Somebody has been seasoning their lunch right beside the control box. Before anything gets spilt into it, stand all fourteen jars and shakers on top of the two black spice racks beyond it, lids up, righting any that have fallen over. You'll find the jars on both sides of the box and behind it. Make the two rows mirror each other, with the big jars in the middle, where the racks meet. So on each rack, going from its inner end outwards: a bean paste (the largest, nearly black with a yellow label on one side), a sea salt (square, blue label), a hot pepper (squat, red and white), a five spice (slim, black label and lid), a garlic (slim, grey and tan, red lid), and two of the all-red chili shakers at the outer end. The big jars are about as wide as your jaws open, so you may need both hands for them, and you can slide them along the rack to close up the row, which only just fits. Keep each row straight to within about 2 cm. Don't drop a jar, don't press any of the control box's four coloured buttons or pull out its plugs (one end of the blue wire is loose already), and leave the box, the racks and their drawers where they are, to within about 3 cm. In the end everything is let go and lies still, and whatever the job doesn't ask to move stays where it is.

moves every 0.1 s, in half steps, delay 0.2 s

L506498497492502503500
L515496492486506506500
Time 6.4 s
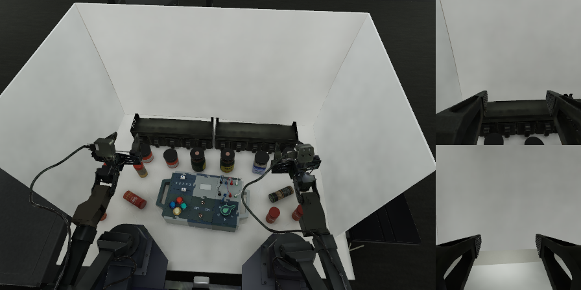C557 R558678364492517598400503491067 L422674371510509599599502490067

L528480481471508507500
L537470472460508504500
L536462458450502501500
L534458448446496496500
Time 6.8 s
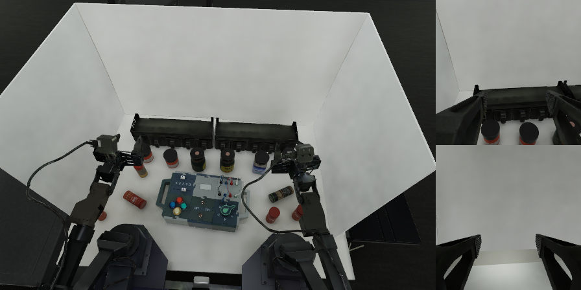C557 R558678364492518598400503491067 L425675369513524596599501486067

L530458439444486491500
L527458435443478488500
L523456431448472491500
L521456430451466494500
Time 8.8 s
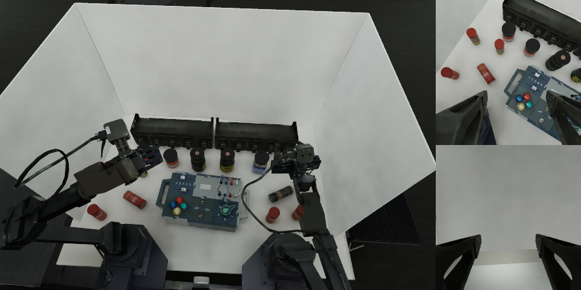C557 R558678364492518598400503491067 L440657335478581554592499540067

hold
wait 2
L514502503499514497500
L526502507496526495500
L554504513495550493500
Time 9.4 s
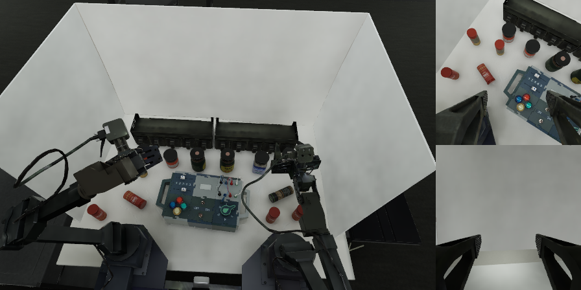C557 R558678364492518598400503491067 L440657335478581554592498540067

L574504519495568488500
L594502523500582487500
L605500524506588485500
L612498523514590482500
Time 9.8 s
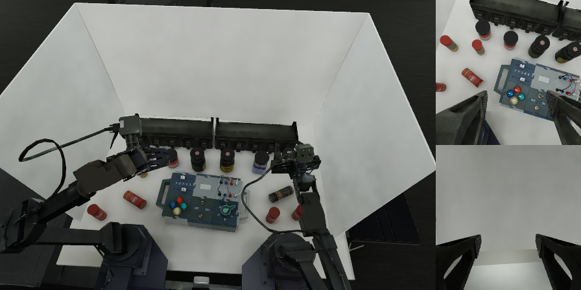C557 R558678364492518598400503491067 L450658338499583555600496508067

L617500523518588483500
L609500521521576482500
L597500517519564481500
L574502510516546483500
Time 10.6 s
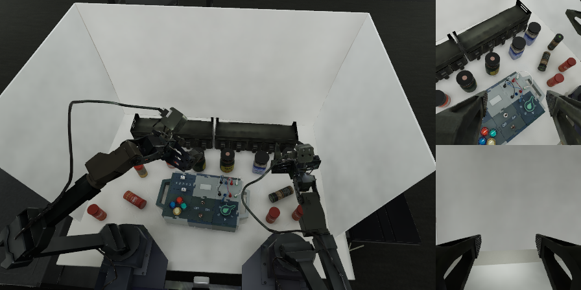C557 R558678364492518598400503491067 L481657346555569547572488432067

L505504496
L503504495
L503502495
L502502496
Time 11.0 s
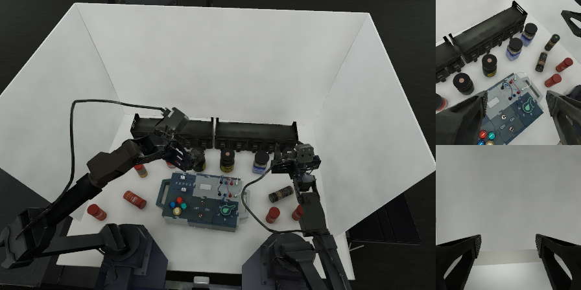C557 R558678364492518598400503491067 L482657346557568546571488431067

hold
hold
L498496499
hold
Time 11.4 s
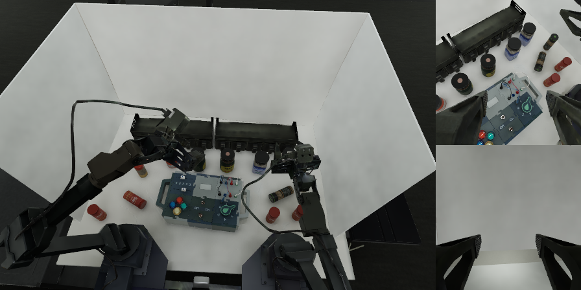C557 R558678364492518598400503491067 L483658345557568545570487430067

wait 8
L505520512502506510500
L509540525503512520500
L520580551500526534500
L528612571496538546500
L531636587493546544500
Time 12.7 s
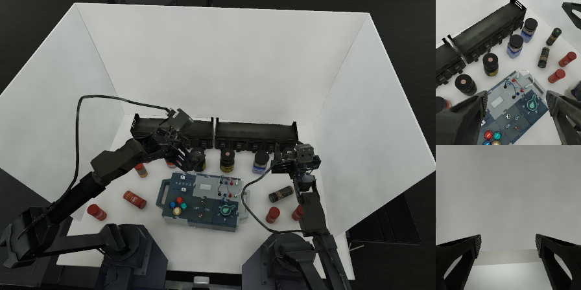C557 R558678364492518598400503491067 L484661348555571543566495425067

L536638589491552534500
L538634590489554517500
L539632593488552505500
L539632593489548490500
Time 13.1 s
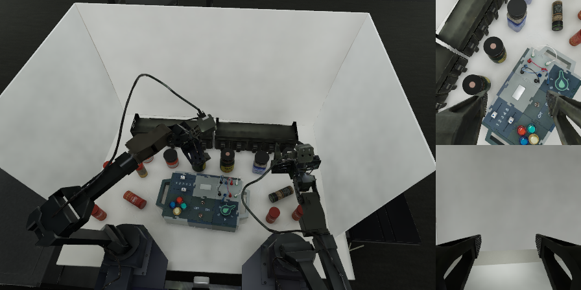C557 R558678364492518598400503491067 L489687362544586525538506408067

L539630593490544481500
L538626595496536469500
L537626592497528462500
L535612575499516463500
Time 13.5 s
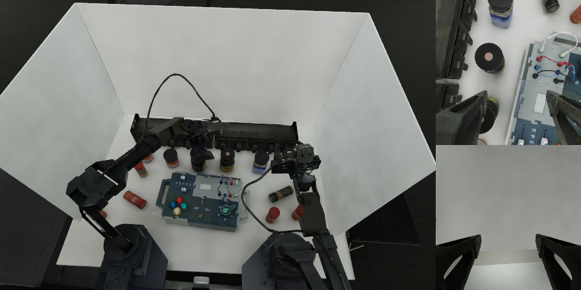C557 R558678364492518598400503491067 L495713378552585503506500400067

L529596561502508467500
L523566537501502476500
L520540522501498485500
L514510512500498491500
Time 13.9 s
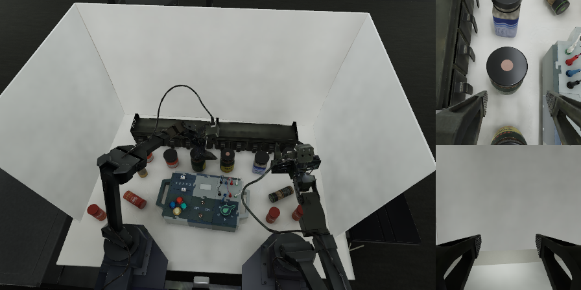C557 R558678364492518598400503491067 L499736389567574495493499400067

L512492507501500494500
L509480505
L507480504
L507480504
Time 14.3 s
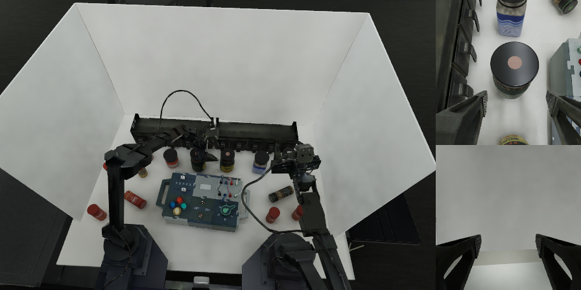C557 R558678364492518598400503491067 L500741391569572495494499400067

L507480504
L505482503
L504484502
L504488502
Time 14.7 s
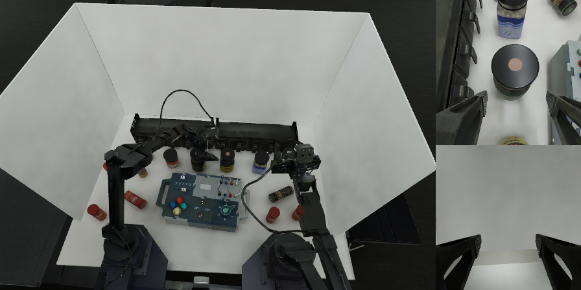C557 R558678364492518598400503491067 L501741391570571495494499400067

L502488501
L502490501
L502494501
hold
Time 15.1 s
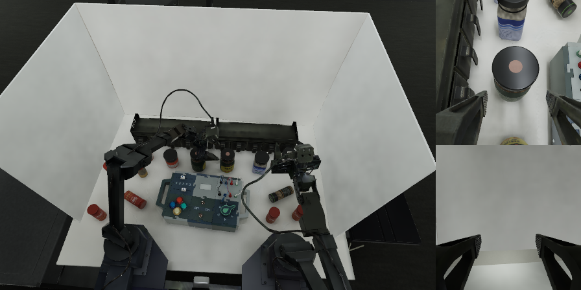C557 R558678364492518598400503491067 L501740391570571495494499400067

hold
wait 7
L503520499
L507540499
L520554497
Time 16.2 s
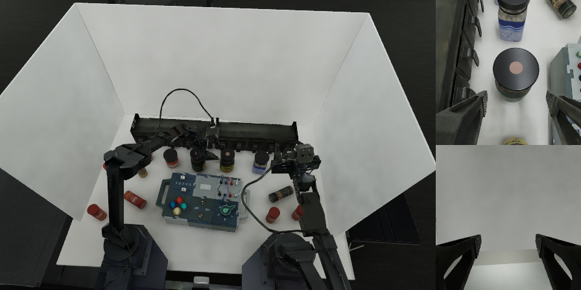C557 R558678364492518598400503491067 L501739392571571496494500400067

L531564492
L540550489
L541536490
L538526493
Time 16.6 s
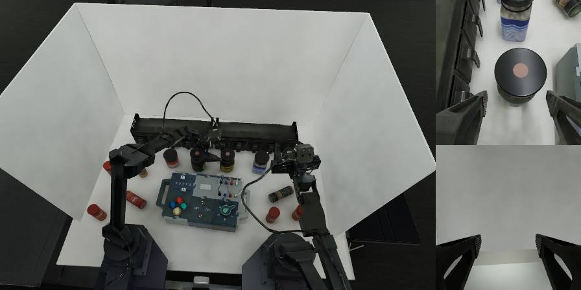C557 R558678364492518598400503491067 L504744392571570497494502400067

L534522495
L531522494
L528520494
L519518494
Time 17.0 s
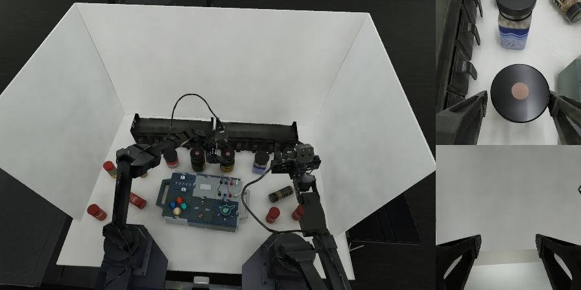C557 R558678364492517598400503491067 L511746392571570497494502400067

L506520497
L499520497
L497522496
L496520498
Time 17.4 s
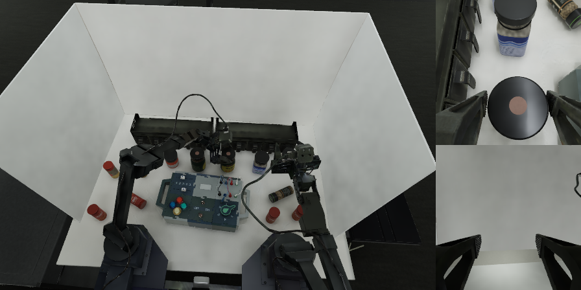C557 R558678364492517598400503491067 L515746391571570496493502400067

L496518498
L496516498496498503460
L499508497499500502460
L498508499499500502460
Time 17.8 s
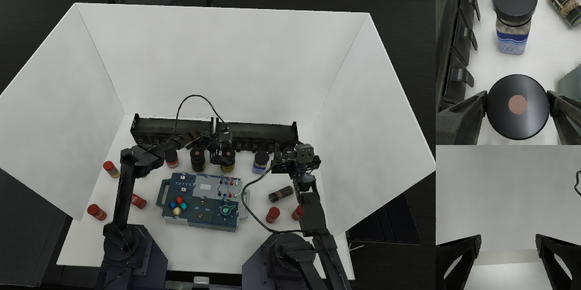C557 R558678364492517598400503491067 L515747391571570496493501400066

L498508499499500502460
L498508499500500500460
L497506496
L498506499
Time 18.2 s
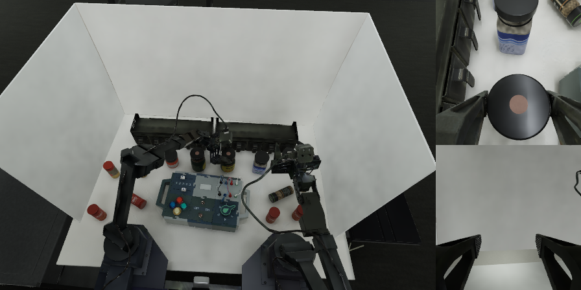C557 R558678364492517598400503491067 L515747391571570496494501400065

L497486496
L497468496
L497444496
L499420497
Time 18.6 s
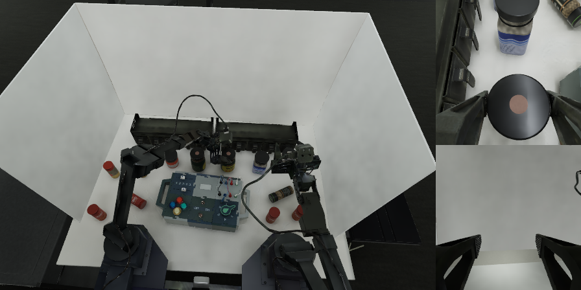C557 R558678364492517598400503491067 L515747391571571496494501400065

L503384508
L508350523508498493490
L510324541511494492490
L507318551511490492490
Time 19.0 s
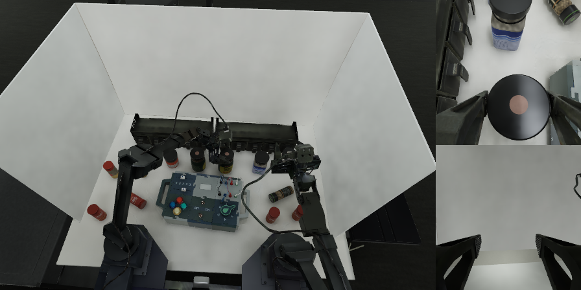C557 R558678364492517598400503491067 L513743389567574492494495400065

L501318562509480491490
L497322571506472489490
L492340588511462492490
L489354603515458492490
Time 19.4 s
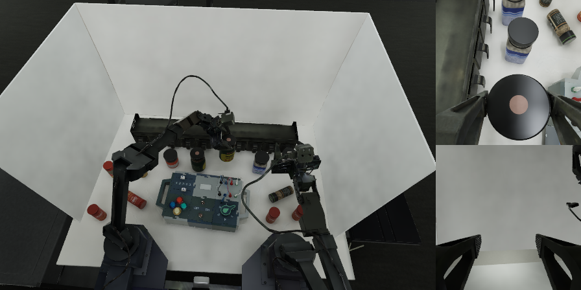C557 R558678364492517598400503491067 L514723397567574497503493400065

L488386618517448493490
L484418629516440495490
L483456622514442496490
L485472610514446494490
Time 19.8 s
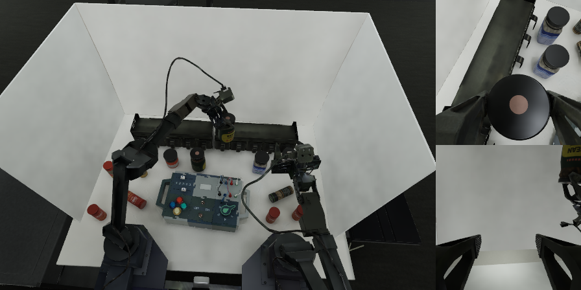C557 R558678364492517598400503491067 L512708414564575518531496405065

L489482576513464493490
L495480547513480493490
L500466525513490493490
L502456517511494492490
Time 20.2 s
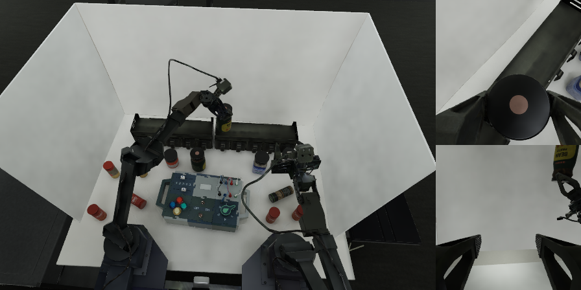C557 R558678364492517598400503491067 L510712429555575536556498417065

L503450511511498492490
L503452508509498491490
L503452508509498491490
L503452506508498493490
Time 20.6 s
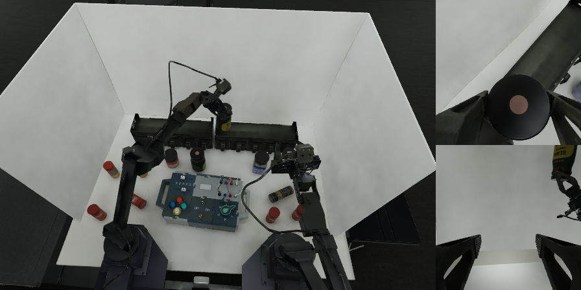C557 R558678364492517598400503491067 L509713431555575538558499419065

L500456504507500495490
L500458504507500495490
L498464504506500497490
L501466503506500497490
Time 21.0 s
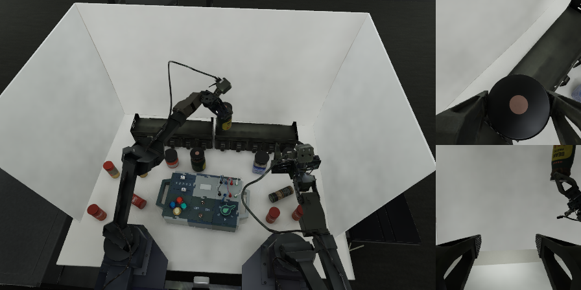C557 R558678364492517598400503491067 L510712432555573539559499419065

L499472502
L499484502
L499496502
hold
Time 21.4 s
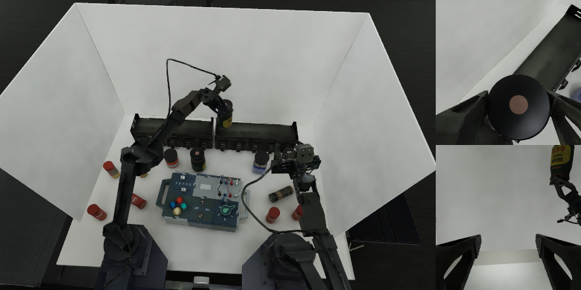C557 R558678364492517598400503491067 L510708432557572541559500419065

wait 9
L502518501
L501536503
L502552501
L503562499
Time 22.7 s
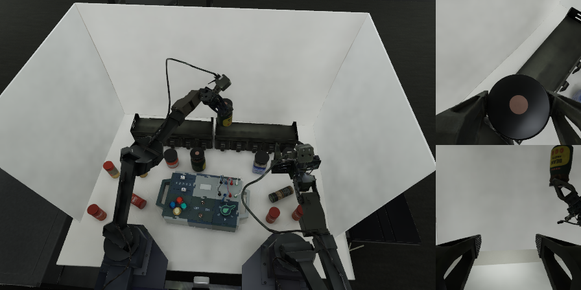C557 R558678364492517598400503491067 L510708433557570542559501419065

L501552498
L499548497494500503490
L500558496494500503490
L500572496494500503490
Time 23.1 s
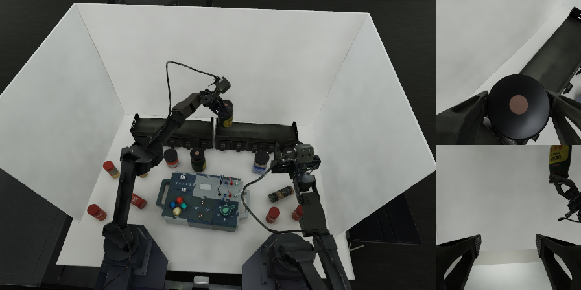C557 R558678364492517598400503491067 L510710433558569544559502419065

L497586496493500505490
L497592496491500504490
L492586498491500504490
L487580495491500504490
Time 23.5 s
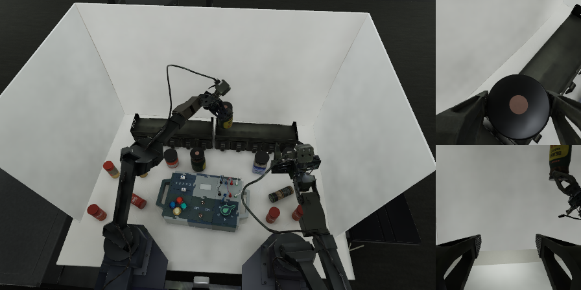C557 R558678364492518598400503491067 L510714433558568544559502419065

L486564497491500504490
L488556496491500504490
L496548495491500504490
L497552494491500504490
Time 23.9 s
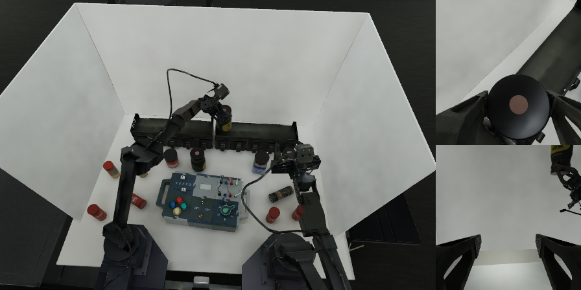C557 R558678364492518598400503491067 L509719434558568544559502419065

L499550493491500504490
L499548493491500504490
L498544495494500503514
L498528495
